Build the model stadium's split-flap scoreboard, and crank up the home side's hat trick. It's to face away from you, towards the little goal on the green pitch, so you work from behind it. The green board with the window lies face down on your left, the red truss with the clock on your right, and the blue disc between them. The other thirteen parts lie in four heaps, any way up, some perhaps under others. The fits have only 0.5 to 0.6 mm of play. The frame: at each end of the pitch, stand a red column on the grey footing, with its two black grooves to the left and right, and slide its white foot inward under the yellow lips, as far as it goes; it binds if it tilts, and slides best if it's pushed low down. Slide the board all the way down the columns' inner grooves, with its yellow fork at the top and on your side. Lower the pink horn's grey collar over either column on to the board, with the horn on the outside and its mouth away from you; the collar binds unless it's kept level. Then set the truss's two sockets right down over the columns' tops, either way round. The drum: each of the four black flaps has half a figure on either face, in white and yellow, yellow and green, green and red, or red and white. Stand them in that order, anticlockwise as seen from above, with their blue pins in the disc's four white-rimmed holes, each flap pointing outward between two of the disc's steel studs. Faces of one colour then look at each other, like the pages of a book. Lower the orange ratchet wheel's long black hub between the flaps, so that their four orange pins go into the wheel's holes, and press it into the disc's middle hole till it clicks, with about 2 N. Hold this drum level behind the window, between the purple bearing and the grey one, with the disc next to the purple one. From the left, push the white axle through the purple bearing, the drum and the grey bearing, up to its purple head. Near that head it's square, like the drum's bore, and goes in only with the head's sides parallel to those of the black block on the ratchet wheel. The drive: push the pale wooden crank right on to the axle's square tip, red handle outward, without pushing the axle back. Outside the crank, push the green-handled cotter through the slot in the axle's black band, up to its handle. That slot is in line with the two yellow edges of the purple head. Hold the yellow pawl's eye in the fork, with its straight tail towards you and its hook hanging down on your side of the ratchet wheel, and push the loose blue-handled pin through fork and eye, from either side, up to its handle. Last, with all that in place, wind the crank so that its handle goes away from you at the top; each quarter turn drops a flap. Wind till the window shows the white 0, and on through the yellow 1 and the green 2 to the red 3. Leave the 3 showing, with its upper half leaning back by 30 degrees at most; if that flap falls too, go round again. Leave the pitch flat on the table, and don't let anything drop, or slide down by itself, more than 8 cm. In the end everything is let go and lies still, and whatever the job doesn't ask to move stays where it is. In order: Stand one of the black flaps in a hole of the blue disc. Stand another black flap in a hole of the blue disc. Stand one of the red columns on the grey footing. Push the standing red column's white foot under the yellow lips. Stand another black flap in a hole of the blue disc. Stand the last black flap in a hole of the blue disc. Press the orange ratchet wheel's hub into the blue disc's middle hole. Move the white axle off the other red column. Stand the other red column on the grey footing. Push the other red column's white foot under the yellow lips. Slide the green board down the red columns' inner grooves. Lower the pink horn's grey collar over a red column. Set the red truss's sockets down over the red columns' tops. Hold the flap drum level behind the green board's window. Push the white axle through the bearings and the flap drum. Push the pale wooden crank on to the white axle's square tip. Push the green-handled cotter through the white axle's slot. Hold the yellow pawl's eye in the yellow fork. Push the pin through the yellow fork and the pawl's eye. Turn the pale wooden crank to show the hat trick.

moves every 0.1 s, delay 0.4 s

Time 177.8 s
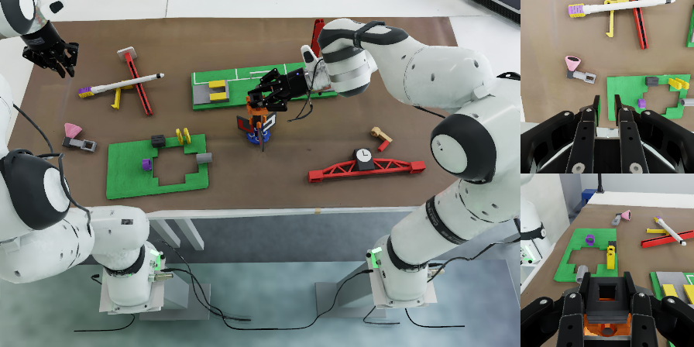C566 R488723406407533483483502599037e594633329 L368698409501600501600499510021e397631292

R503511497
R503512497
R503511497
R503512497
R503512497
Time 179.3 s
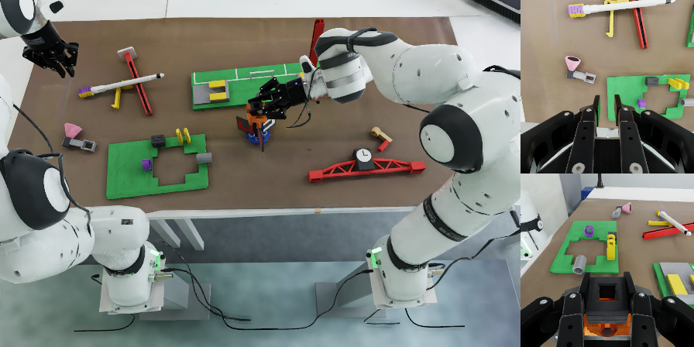C566 R488733406407533483483502599037e591635334 L368698409501600501600499510021e397631292

R503502497
R503502497
R503501497
R502499497
R501498498
R501497498
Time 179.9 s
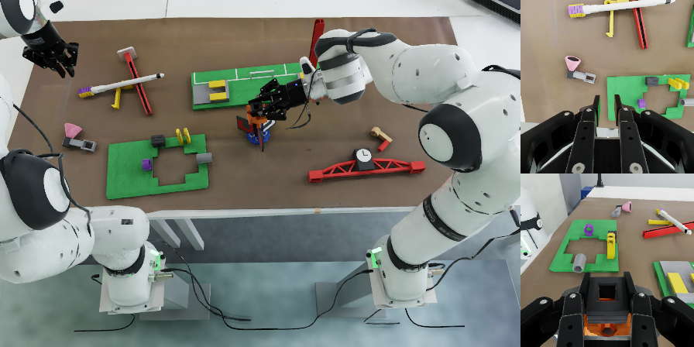C566 R489734406407533484483502599037e591635335 L368698409501600501600499510021e397631292

R501497499
R501497499
R501497499
R501498499
hold
hold
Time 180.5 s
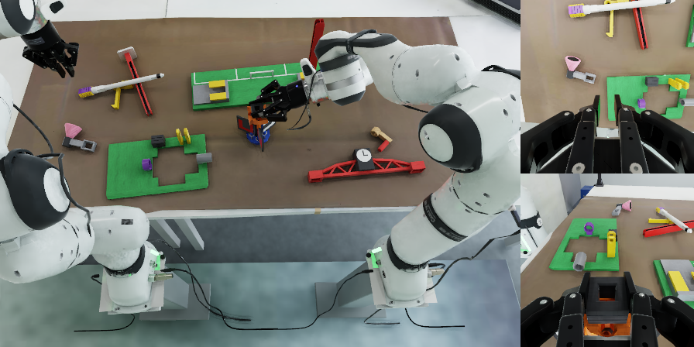C566 R489734405407534484483501599037e591635335 L368698409501600501600499510021e397631292

hold
hold
hold
R499501500
R499502500
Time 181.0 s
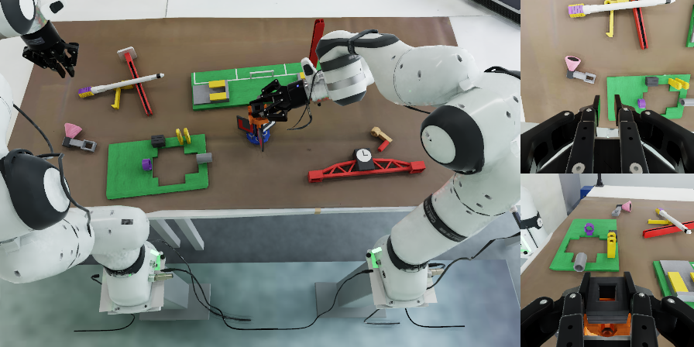C566 R489734405407534484483501599037e591634334 L368698409501600501600499510021e397631292

R499503500
R499504500
R500505501
R499505501
R499505501
R499505501
R499505501
R499505501
R498506501
R498508501
R498511501
R498514501
R499517501
R500520501
R501522500499499498490
